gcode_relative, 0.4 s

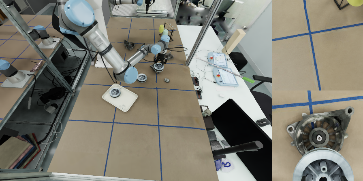R 613 -180 127, 0 0 -100, 99 -13 0, 63. L 476 780 256, 1 1 -100, -18 -98 -1, 87. Camera 406 -1131 1004, -2 57 -82, 100 5 1

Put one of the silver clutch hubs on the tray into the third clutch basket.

T1 G91 G1 X0.9 Y22.9 Z-1.1 A-0.1 B0.0 C-0.5 S22.4
